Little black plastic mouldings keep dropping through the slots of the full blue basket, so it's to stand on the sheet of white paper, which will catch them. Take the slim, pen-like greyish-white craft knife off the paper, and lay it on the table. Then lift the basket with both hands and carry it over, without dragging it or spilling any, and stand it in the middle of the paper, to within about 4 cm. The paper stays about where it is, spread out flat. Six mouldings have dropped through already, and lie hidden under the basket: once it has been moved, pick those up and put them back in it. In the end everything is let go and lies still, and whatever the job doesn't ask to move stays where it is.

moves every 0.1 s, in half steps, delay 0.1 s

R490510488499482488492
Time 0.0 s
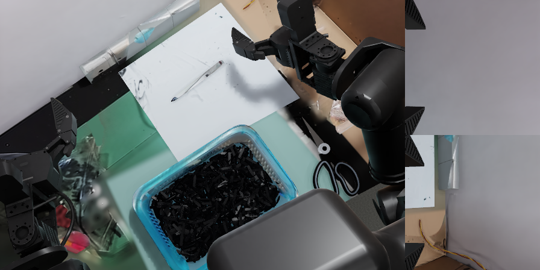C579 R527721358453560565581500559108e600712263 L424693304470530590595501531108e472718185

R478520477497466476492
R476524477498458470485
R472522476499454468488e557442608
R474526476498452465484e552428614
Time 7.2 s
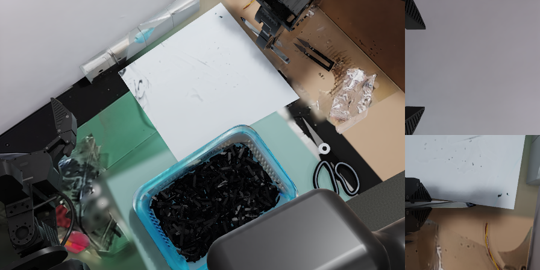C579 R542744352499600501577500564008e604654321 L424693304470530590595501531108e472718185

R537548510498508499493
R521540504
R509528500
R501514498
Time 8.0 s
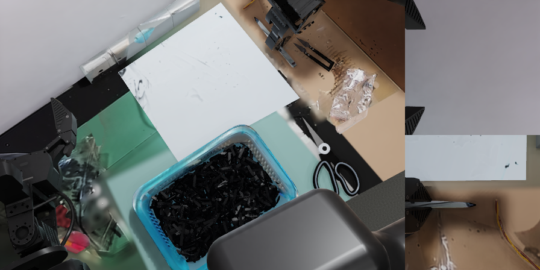C579 R546752353500600500579500561008e607657319 L424693304470530590595501531108e473718185

hold
R500500500500500500519 L513516480494500490495
R500498500500500500519 L526532457488500480495
R499474497500500500516 L543544430482502470486
R496450494500500500507 L552556412476502463487e523498476
R484438469501502503506 L555558407482500464481
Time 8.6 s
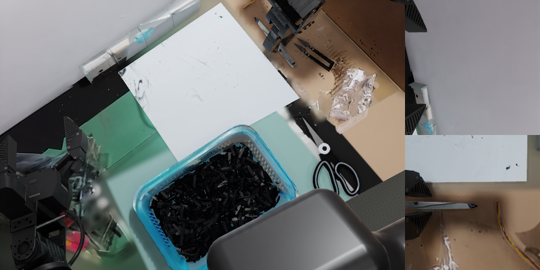C579 R546748352500600499579501561025e608656319 L434701294480545587595485529097e476718184

R487464473501502503505 L527546426480496474486e446482439
R483468458499502502500 L525548425472494472491e414468418
R474458428496506503506 L540546422461498467488e362438387
R463452402495504506505 L559556398449498458491e343406359
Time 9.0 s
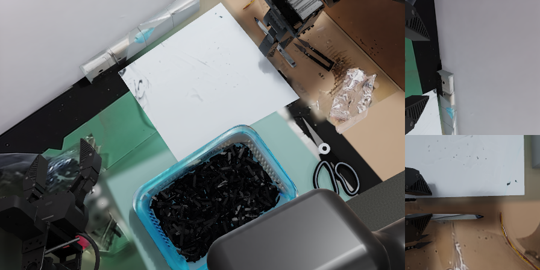C579 R541739342498600498581503558030e613653318 L441709285487555583592476530082e470714173

R472458393497504505508 L575566379433496452485e320378360
R478462390497504505506 L590578369416496448489e309356386
R486470383498500504507 L600588367405498449484e309346425
R491474381500498500505 L602590370404502455488e325352469
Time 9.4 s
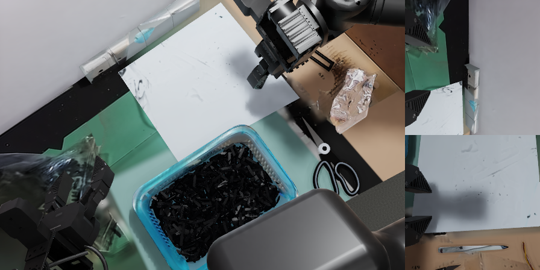C579 R536732323494600497583506555038e618652316 L451712274499573569587467536068e450702160

R500482377498498499506 L596578383414504462483e360372507
R506486375 L580552415437504474488
R520500378 L569536427463504484490
R527508381 L566532424480504490495e502470470
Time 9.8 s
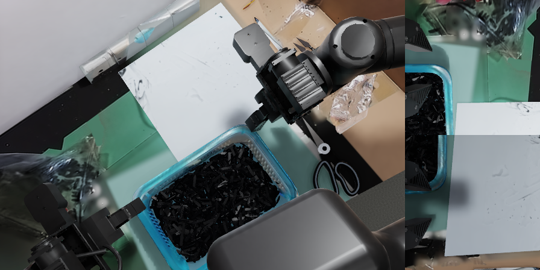C579 R536728297494600498583506555044e621654314 L470726252522595521580470553050e427680157

R530514407 L554528429489502495500e517470450
R527514430 L539522437
R516510463 L523510464
R509504482 L509502487e504490488
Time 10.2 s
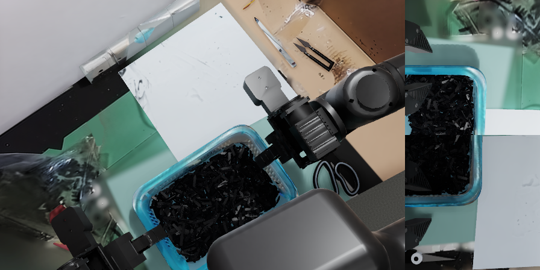C579 R540731283494600497583507556044e623656312 L479730241524596516579471553048e429677151

R505500496 Le494488499
hold
hold
hold
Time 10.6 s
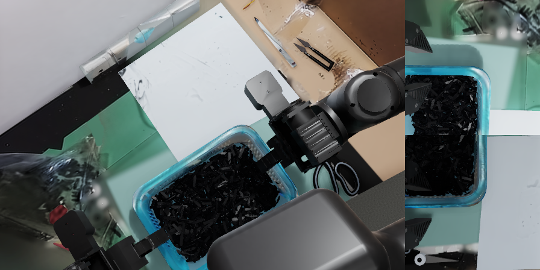C579 R541731283494600497583507556044e623657312 L479730241524596516579471554048e429676150

R499518497 L505514507
R497534496499502502500 L509530514
R497542492 L511540510e473484522
R499542493 L512544508e474482520
R499536493 L508536502
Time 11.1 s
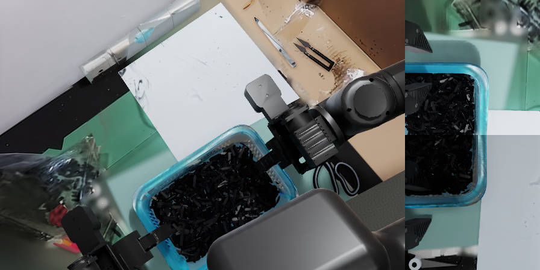C579 R540738283493600497583507555044e623659311 L480737243524596517579471553048e426675153

R499528493 L508528502
R498514495498498499460e489496508 L504514502500500500460
R498506495498498499460e488490510 L500506500501500498460
R497500501500500500466 L499502502501500498462e489486503
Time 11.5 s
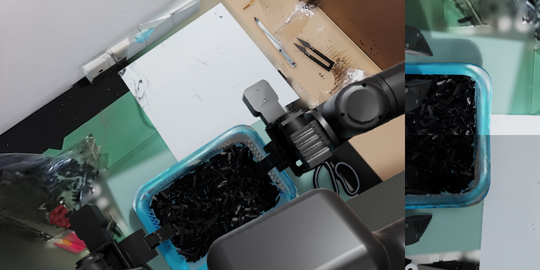C579 R540741282494600496583508555028e622660312 L482741244524596517579471553029e425675155

R501502503501500498480 L497502501500500500481e487486507
R501502503501500498480 L496504498499500502483
R500502504501500498480 L496504498499500502483
L496502498499500502483
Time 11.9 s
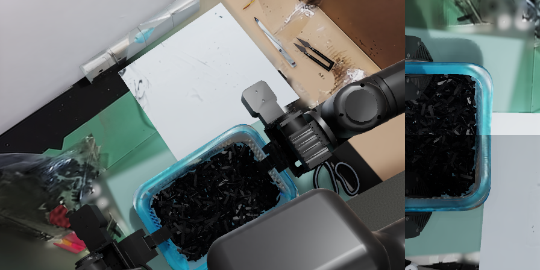C579 R540741282494600495583508556020e621659312 L482741244525595517579470553018e424673155

L496502498
L496502498
L496502498
L496502498
L496502498
R500486504 L496488500
R502470505 L497472501
R499454520 L494456515
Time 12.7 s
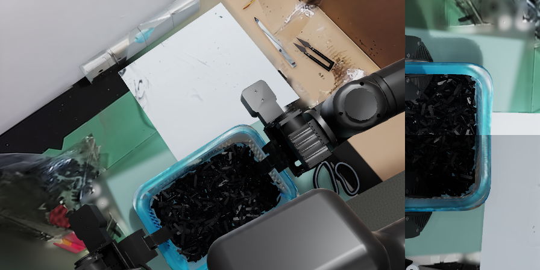C579 R540739281495600495583508556020e621658313 L482738243525595516579470553018e422673157

R497446532 L494448529
R493460562 L489462557e445472577
R492478581 L489480575e462514588
R491490601 L487492595
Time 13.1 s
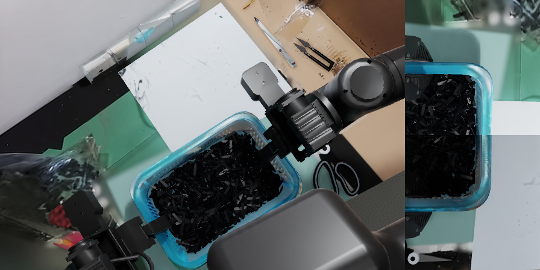C579 R539732290495600494582508556020e622654313 L481731252525596516579470553018e418675168

R493496614 L489498609
R493496620 L488498615502498501490e510564608
R491496619 L487498613e501530608
R489496618 L484496611
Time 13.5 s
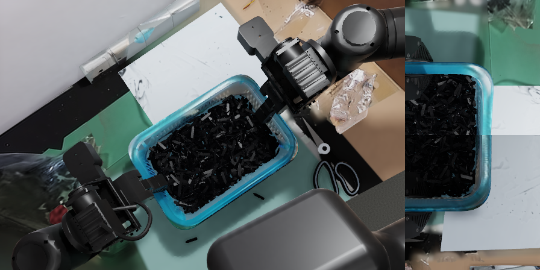C579 R538731312495600494582508556020e620651315 L480731274525596516579471553018e421688188

R489496618504500502490 L484498611
R489496618 L485500609
R489496618 L485498609500496500490
R488502606 L484504597
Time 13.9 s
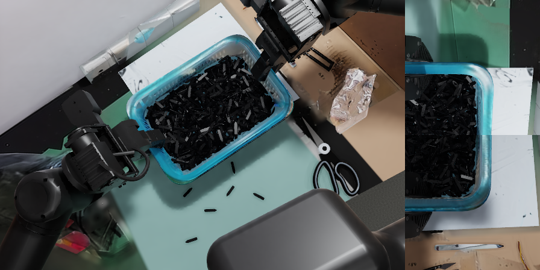C579 R536732334494600495582508557020e614650318 L478732295524596516579471553018e423690208

R489506596 L485508587e500472570
R494522569 L488526563e492470546
R494536551 L487538543
R500536527 L492538520
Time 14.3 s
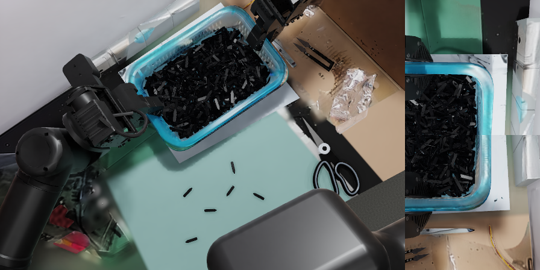C579 R534736348493600495582508557020e606650321 L477736309524596517579471554018e423687219

R500526513 L492528507e487480503
R500518509 L492520503e480474499
R498516508 L491516500
R499508506 L493508501
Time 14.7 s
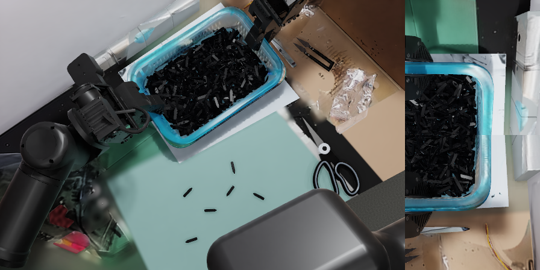C579 R534741349493600495582508557020e604652321 L477741310524596517579471554018e423686221

R500504504 L492508498
R500502504 L492508498
R500500504 L492508498
R500500504 L492508498
R500500504 L492508498
R500500504 L492508498
R500500504 L492508498
R500500504501500498519 L492508498500498500521
R500500504501500498519 L492506498500498500521
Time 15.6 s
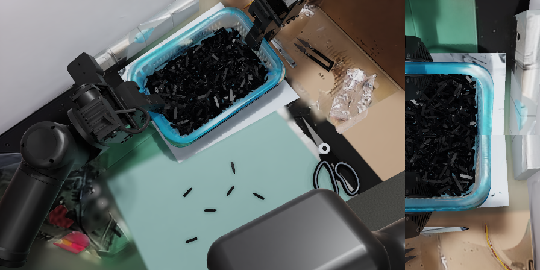C579 R534741350494600496582507557022e604652321 L477741311525595517579470553019e422685221

R501470498500500500509 L484484496500498500519
R497442489 L480454499500498500508e473460500
R493432465500502500492 L463434492503502504506e460442491
R489438438500506500493 L447430482505508507500
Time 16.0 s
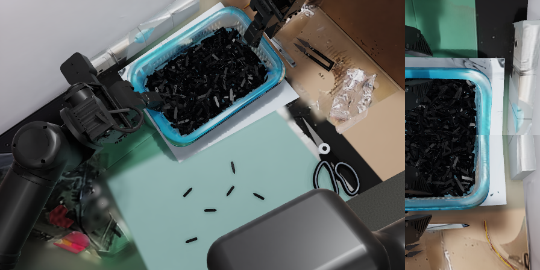C579 R534732348495600497584506555031e606650321 L473735309524596516579471554038e418680218

R482466399500510500495 L429448459508512511512
R479488379501514498500 L416462444509516514510
R477502360497512496500 L412468435509518514516e461438424
R477504360497512496500 L411466436511518514511e466436422
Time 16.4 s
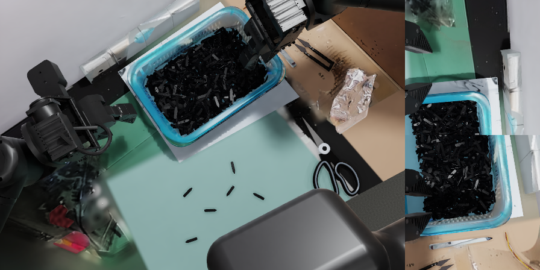C579 R531728330496600499589504546026e612649319 L459728299518597518586476545049e412671209

R477508360497512496500 L410468434508518515515
R476512362499512497500 L416470437509518514511
R477534365499512497500 L433474455508514511511
R480554368496512498500 L452480466504508509507
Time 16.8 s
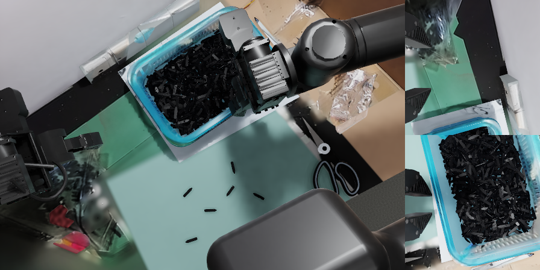C579 R525730303498600502594502533026e607655319 L440722285510597521594484531066e407660195

R485572376496512495500e427548507 L479488485503504504500
R488580384496510495500e415550504 L495492497
R493566409497506496500 L504494502
R499552428497504496500 L501494503
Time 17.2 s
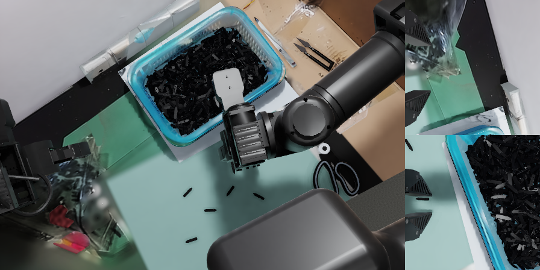C579 R521744283499600501597501523026e595664320 L437721283509597522594485529070e406658191

R500528460e462512499 L501496503
R503512481e480494503 L501496503
hold
R502500496
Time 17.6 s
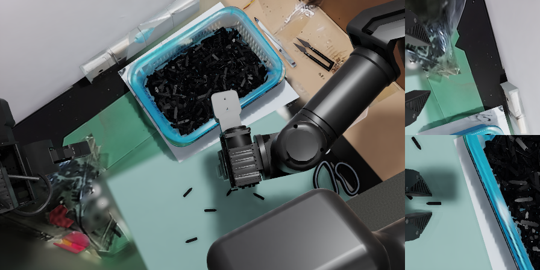C579 R521748278500600501598500522026e589667320 L437721283509597522594485529070e406658191

R501500494
R501500494
R500500496
hold
hold
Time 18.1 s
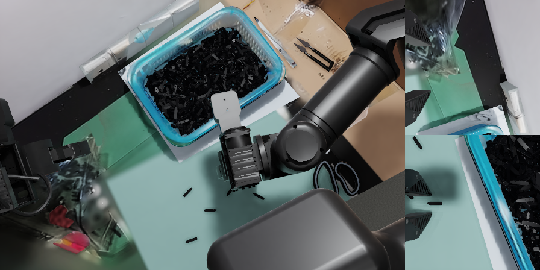C579 R521748278500600501597500523026e589667320 L437721283509597522594485529070e406658191

hold
R499504502
R497510505
R498510508e486478509
R499510506498502499500e483470511
R498510513
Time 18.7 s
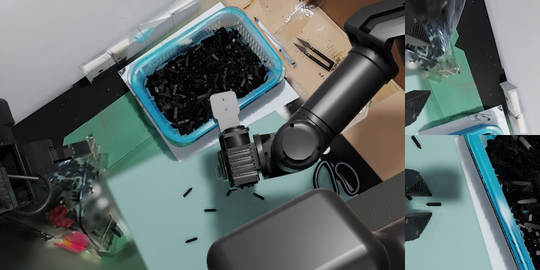C579 R521749278500600499597500523026e588665320 L437721283509597522594485529070e406658191

R498510513
R499510506
R500512504e484484505
R501512503e481478506
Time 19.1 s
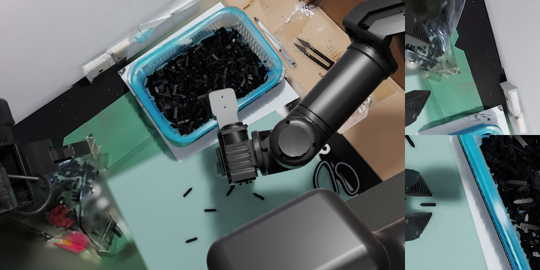C579 R520752279500600499597500522026e586663321 L437721283509597522594485529070e406658191

R501508507
R500508504
R499508502
R499510502
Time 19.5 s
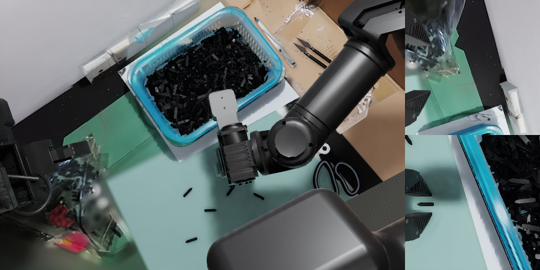C579 R520753280500600500597500523026e585661322 L437721283509597522594485529070e406658191

R500500500
hold
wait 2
R500502500500500500474
R500504500500500500474
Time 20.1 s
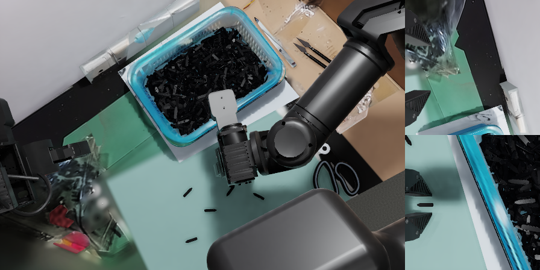C579 R520753280500600500597500523018e584661322 L437721283509597522594485529070e406658191

R498504499500500500483
R500502500
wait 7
R495478513500496500496
R487456525500492500496
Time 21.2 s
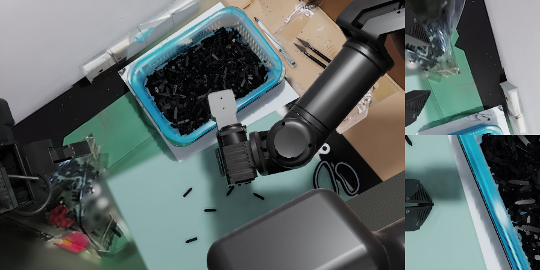C579 R520752279501600499597499524005e585660322 L437721283509597522594485529070e406658191

R473420549501490503496
R468398558501488503496
R454402582504486505496
R447416594504484505496
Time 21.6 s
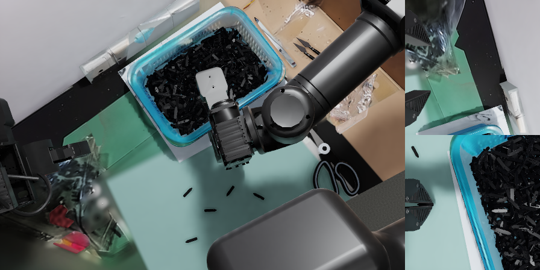C579 R517737287501600498595499533005e587651324 L437721283509597522594485529070e406658191

R444454609503486504496
R441486616503488504496
R453524591502490501496
R464544565502490501496
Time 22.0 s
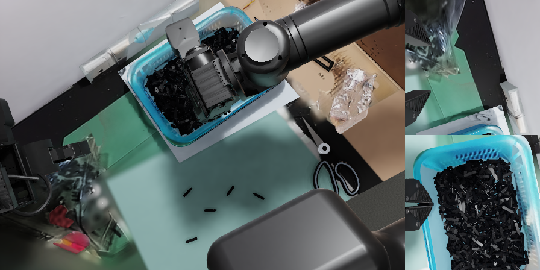C579 R505731309499600500590501544005e585645325 L437721283509597522594485529070e406658191

R484556537501490498496e477534497
R491556522501492498496e482538495
R495532506
R499508502
